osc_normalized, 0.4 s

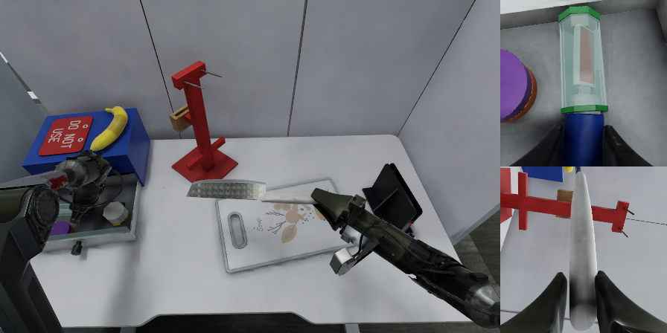R 279 -132 246, 68 74 -3, -9 13 99, 19. L 380 468 37, 3 51 -86, 100 -4 1, 27. Camera -11 -10 699, 63 2 -78, 1 -100 -2

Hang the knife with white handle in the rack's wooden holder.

[0.000, 0.000, 0.000, 0.000, 0.000, 0.000, 1.00, 0.001, 0.005, 0.012, 0.000, 0.000, 0.000, 0.61]
